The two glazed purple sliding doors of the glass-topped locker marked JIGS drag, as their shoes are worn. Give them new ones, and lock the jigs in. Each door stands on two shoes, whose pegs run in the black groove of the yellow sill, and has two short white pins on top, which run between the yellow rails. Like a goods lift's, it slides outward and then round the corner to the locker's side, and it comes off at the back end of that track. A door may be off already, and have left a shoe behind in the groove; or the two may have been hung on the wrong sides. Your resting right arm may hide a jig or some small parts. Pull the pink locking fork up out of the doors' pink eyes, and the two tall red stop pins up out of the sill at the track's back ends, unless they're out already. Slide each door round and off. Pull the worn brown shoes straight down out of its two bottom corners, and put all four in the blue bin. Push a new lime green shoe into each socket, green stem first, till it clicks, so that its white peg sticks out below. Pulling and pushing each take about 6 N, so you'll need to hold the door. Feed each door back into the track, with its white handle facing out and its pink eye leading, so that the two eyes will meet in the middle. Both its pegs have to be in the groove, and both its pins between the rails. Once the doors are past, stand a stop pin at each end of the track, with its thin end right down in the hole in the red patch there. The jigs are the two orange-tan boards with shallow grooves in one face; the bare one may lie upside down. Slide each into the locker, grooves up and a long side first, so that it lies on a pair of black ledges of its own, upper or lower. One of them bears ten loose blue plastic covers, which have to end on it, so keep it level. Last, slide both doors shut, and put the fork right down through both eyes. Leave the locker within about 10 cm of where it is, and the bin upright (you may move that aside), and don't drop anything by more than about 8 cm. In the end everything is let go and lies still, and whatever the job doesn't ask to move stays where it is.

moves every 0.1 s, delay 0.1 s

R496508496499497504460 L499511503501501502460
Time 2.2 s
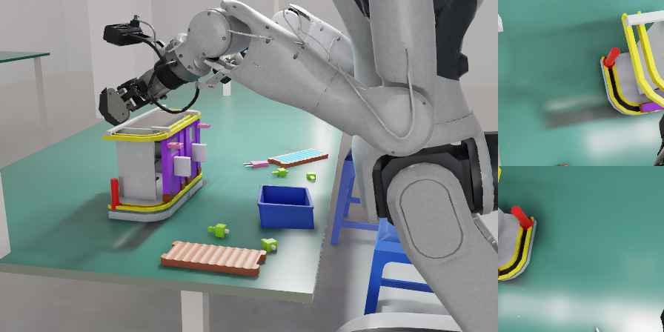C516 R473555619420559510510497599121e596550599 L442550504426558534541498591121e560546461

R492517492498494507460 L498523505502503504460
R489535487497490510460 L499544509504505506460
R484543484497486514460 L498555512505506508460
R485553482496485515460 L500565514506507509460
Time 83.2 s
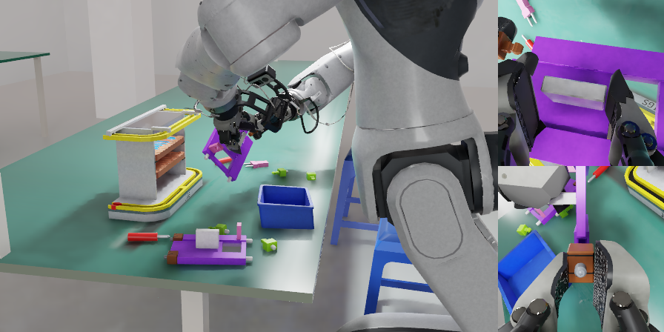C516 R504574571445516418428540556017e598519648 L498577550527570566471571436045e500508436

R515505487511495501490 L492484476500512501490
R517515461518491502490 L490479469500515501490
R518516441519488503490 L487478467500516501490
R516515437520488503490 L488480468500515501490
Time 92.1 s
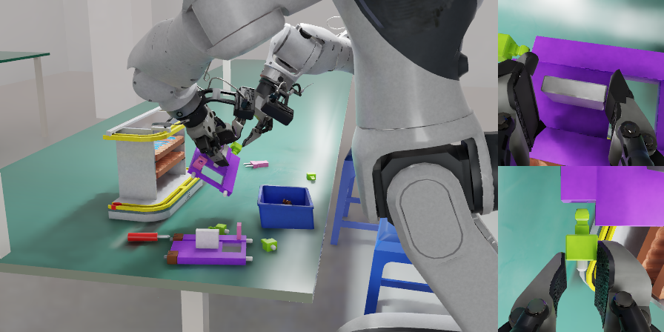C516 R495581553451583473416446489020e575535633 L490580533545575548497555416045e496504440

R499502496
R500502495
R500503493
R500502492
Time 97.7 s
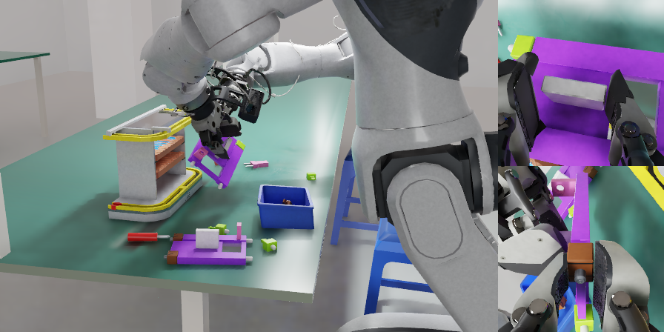C516 R481570556472541413439562549017e575537630 L491579543540576551480562424044e495505444

R500500500500500500484
R500500500500500500484
R502498505
R503496509
R503497508
R502497507
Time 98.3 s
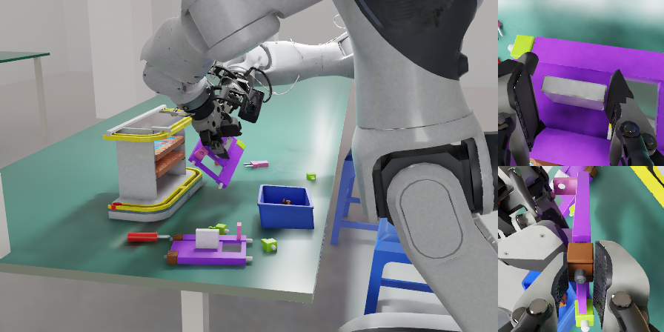C516 R481569558472541413439562549017e575536631 L491579543540576551480562424044e495505444

R503497507
R502496508
R502498505
R501498504
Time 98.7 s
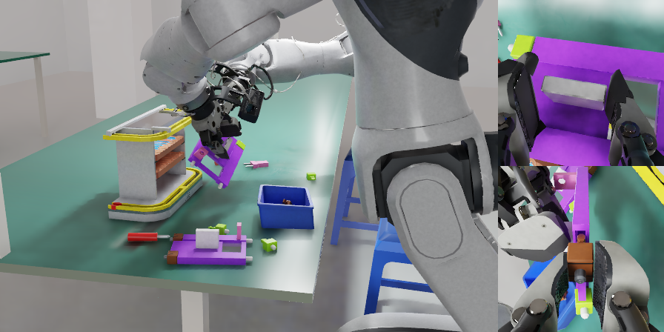C516 R482568560472541413439562549017e576536633 L491579543540576551480562424044e495505444

R502497505
R502496507
R502498505
R501499502
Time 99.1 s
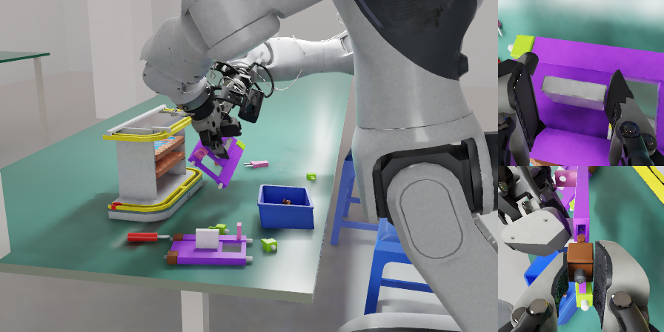C516 R483567562472541413439562549017e577535634 L491579543540576551480562424044e495505443

hold
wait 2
R504496508 L498500490500495500490
R508493515501499500490 L495500481500491500490
R521504500504495497490 L492501465500485499490
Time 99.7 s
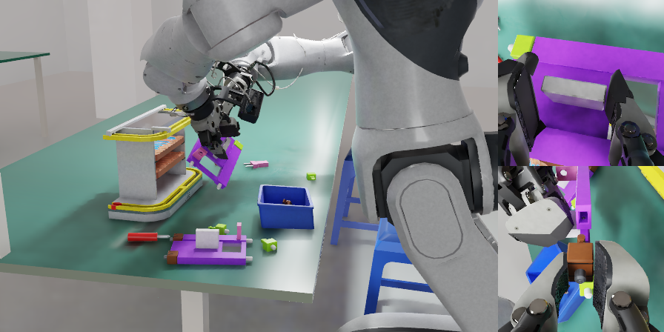C516 R484565564473541413439562549017e578534635 L489579539536576553484561423044e498504438

R532515480506491495490 L489500455501481499490
R540523463507488493490 L488501449500479499490
R540524458507488492490 L489501451500480499490
R541524455506487493490 L493500464500486499490
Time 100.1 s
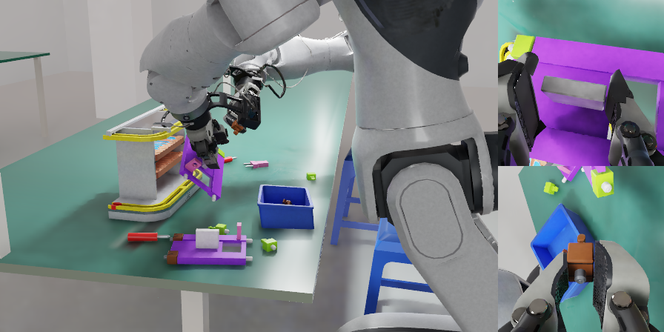C516 R498574554489552416438563547017e579535634 L484579521520576562507562422044e507500423

R541523456506487493490 L496501475500490499490
R540524456506488492490 L500499490501495500490
R539525455506488493490 L501500496
R534525460505489494490 L502499502
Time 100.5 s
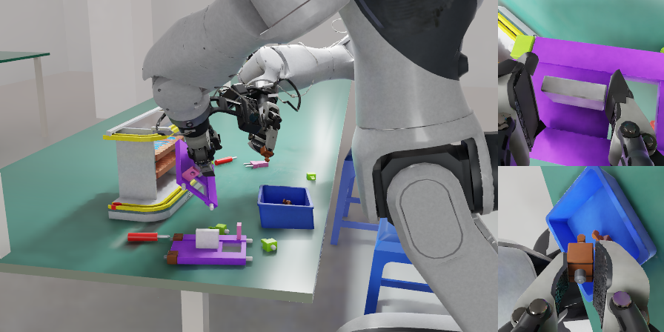C516 R514584537509561421437565543017e576539627 L482579514514576563514562423044e513497416

R530526465505491495490 L501499502
R520528474503494497490 L502499502
R514529480501496498490 L502499502
R507527489
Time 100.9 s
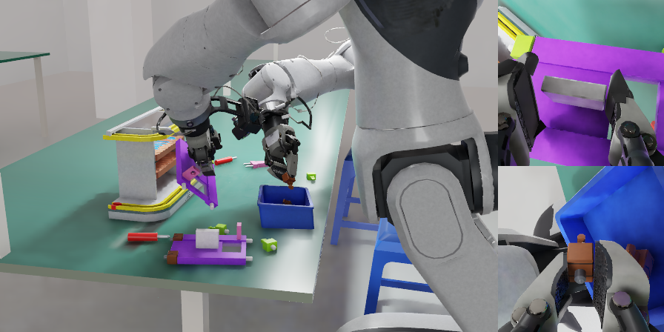C516 R523596526519564425436566540017e574543620 L482579515514576564514562423044e513497416

R504521492
R501512496500500499520
R502504498500500499520
R501500499500500500516
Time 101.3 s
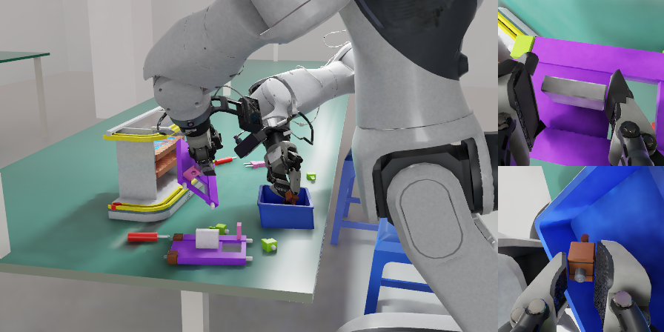C516 R524601524520564426437566540032e573544617 L482579515514576564514562423044e513497416

hold
hold
hold
hold
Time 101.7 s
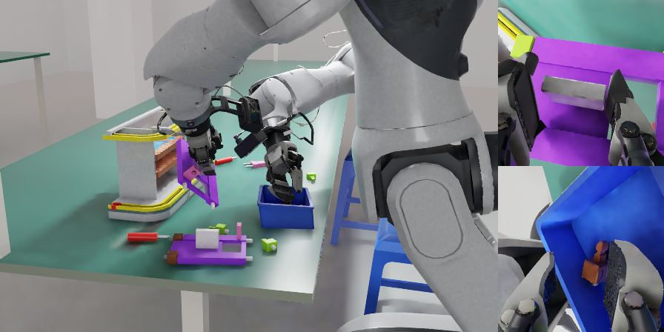C516 R524601524520564426437566540035e573544618 L483579515514576564514562423044e513497416

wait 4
R499490503
R498480505
R500473520503495504507
R502471534507491507507
R507487551513485512505
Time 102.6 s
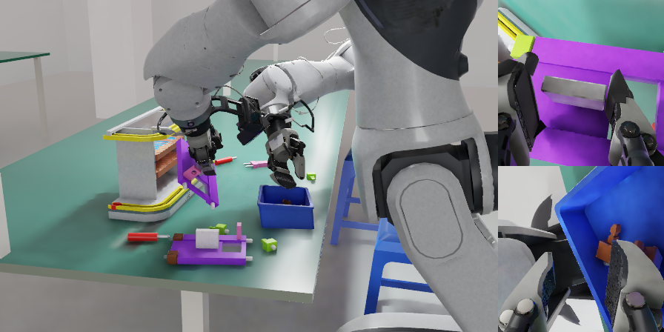C516 R526592531523568430432562538040e573540624 L483579515514576564514562423044e513497416

R512503561517480516500e495471540
R516511566519478516500e498467541
R516511568519477516500
R516510567519477516500
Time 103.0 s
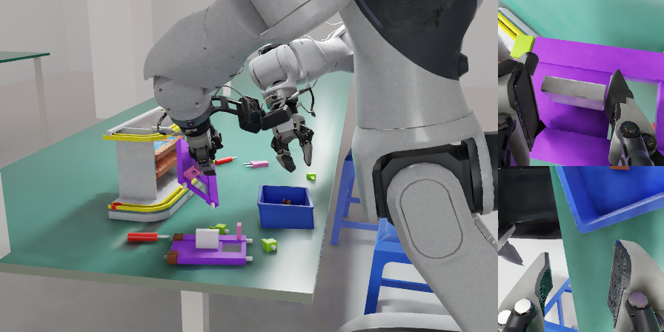C516 R531595556522588457410535525041e574530638 L483579515514576564514562423044e513497416

R517510565518478515500
R518510564518478515500e519468528
R519510564518478515500e523465527
R518513556516481512500
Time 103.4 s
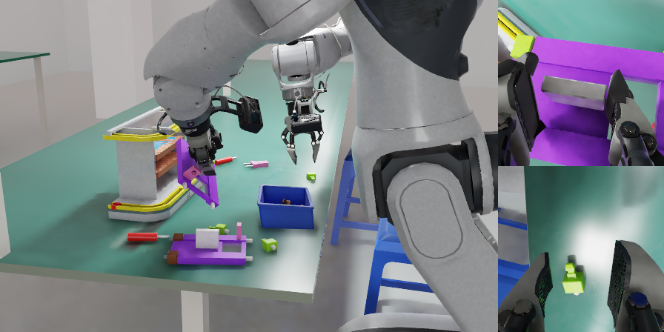C516 R537599582508599487400508499041e581520647 L483579515514576564514562423044e513497416

R516517548514485509500
R512521525507492504500
R508521508502498500500
R503513501
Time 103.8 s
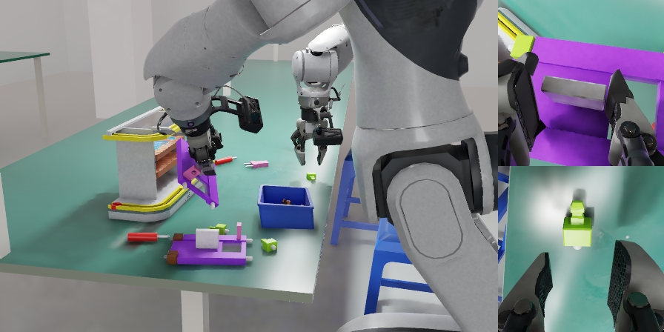C516 R541607594500600500401500486041e587514651 L483579515514576564514562423044e513497416

R501505500
hold
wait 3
R500503500
R500506500500501500500
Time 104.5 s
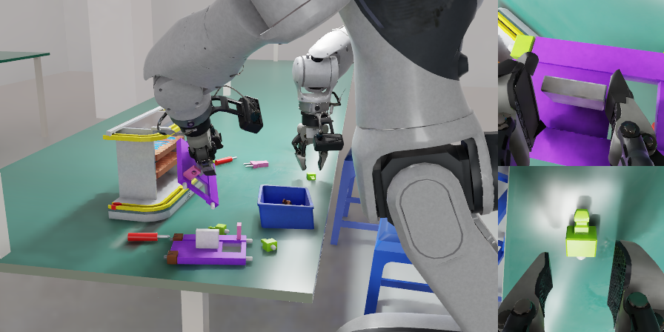C516 R542608594500600500401500486041e587515651 L483579515514576564514562423044e513497416

R501508500500502500500
R501507500500502500500
R501504500500502499460
R501502500500501500460
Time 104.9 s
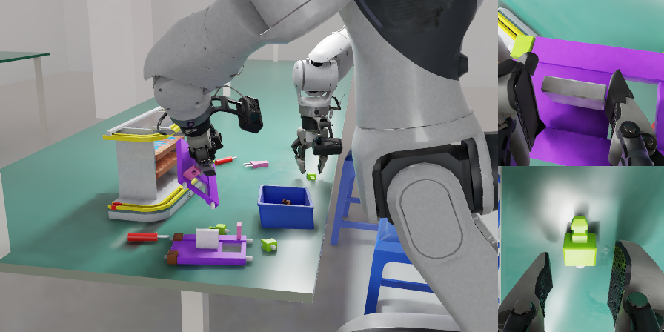C516 R542611594501600500401501489029e587516650 L483579515514576564514562423044e513497416

R500501500500500500472
R500500500500500500480
R500500501500500500480
R500500501500500500480
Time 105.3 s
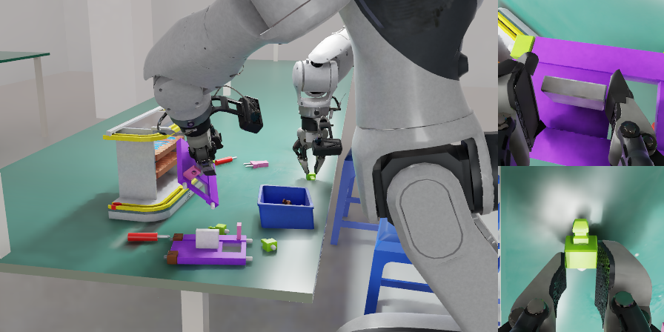C516 R542611594500600500401500489020e587516651 L483579515514576564514562423044e513497416

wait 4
R500490500
R500479500
R495467492497506498490
R492461486494511496490
R483465474489520492490
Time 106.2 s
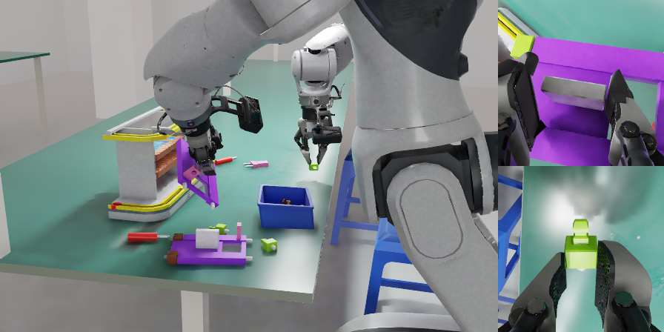C516 R542600591506600495400506497020e586515651 L483579515514576564514562423044e513497416

R480472465486528488490
R476475461486530486490
R478475461486530485490
R478476461487529483490e474504494
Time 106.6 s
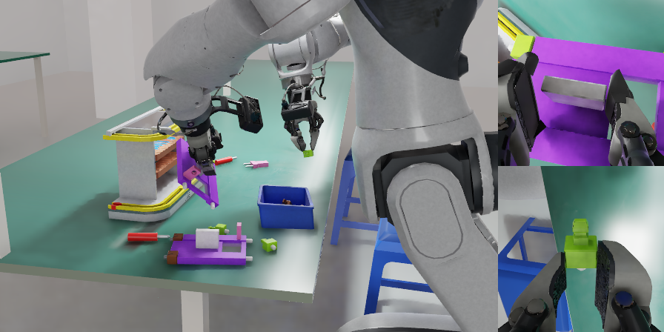C516 R536589576520593469412531536020e579517649 L483579515514576564514562423044e513497416

R480477462487528481490e475502494
R479477464488527480490
R481477463487526479490
R482477462486524478490
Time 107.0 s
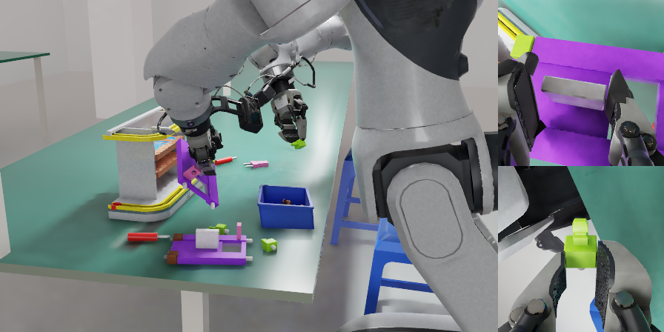C516 R528579560528577442446562557020e571520646 L483579515514576564514562423044e513497416

R483477462486523476490e486510489
R484478463486521474490e485510487 L504500499503506501490
R484479465487519473490 L508500499506511503490
R484479464486518472490 L514502497510518506490
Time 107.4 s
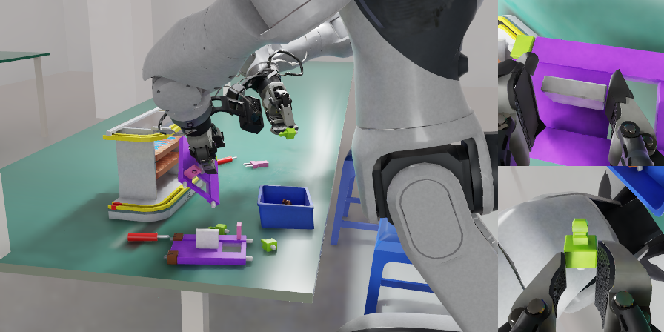C516 R522569546531551420493585552020e567525640 L484578515518573566507566425044e513497417

R484478463485517472490 L519501497514525508490
R485478463484515472490 L524503495515529509490
R486478463483513471490 L525502496517530510490
R488481467484511473490 L525502495517531510490
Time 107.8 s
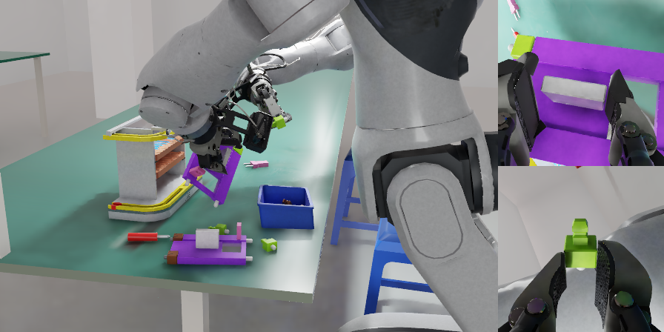C516 R515560531525519405540587528020e565533632 L494577515538559571469581450044e512499418

R489483470485509476490 L524503495517531510490
R492487478488506483490 L522502497515528509490
R494491484492503488490 L520502497514525508490
R497495492496501494490 L514502498510518506490
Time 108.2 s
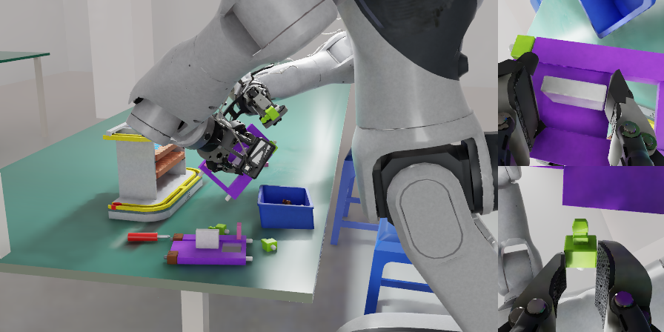C516 R512555523518497402564576510020e566539624 L503577513560549564444582490044e509503422

R499497497 L509503499506512504490
L504502499503506502490
hold
L499501498
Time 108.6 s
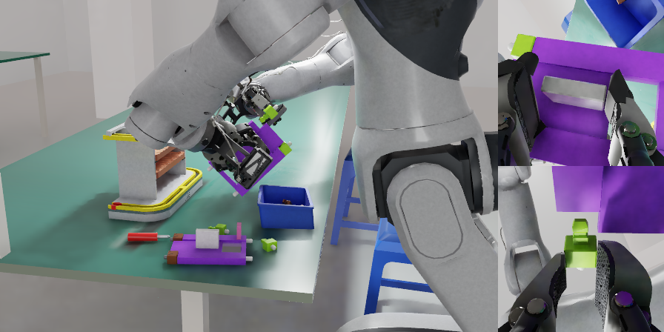C516 R511555522518496402565576509020e566540622 L505578513564547560441580500044e508505425

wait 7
R498502500
R496504499499498499490
R494506499
R496504499
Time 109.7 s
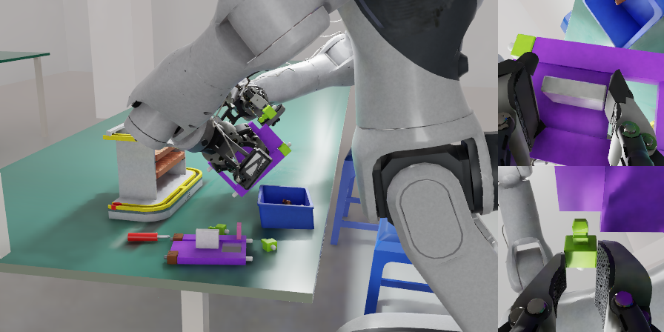C516 R510556522520494402566575509020e564540621 L505578513564548560440580500044e508505425

R496504499
R496505499
R496505499
R496505499e490496500
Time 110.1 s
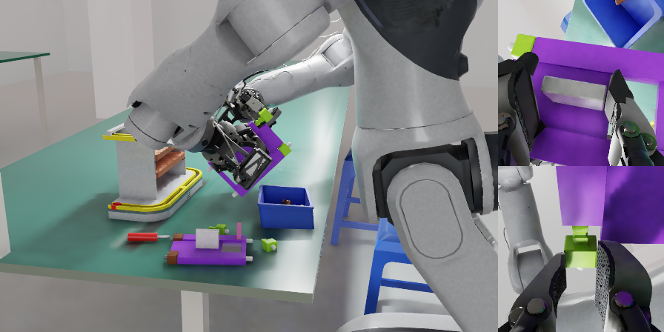C516 R509557522520494402566575509020e562540620 L505578513564548560440580500044e508505425

R495506499e489496500
R495506499
R495505499
R495505499
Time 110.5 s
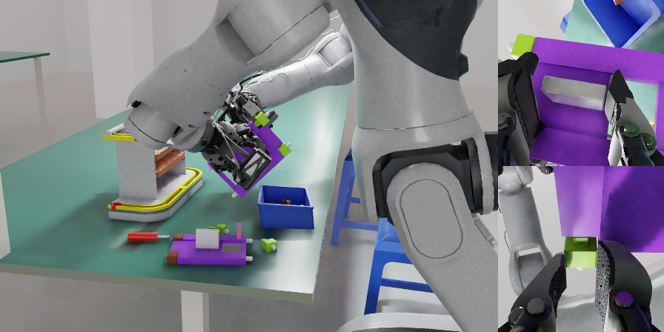C516 R507559521520494402566575509020e560539620 L505578512564548560440580500044e508505425

R496504499
R495505499
R494505499
R494506499e489496499
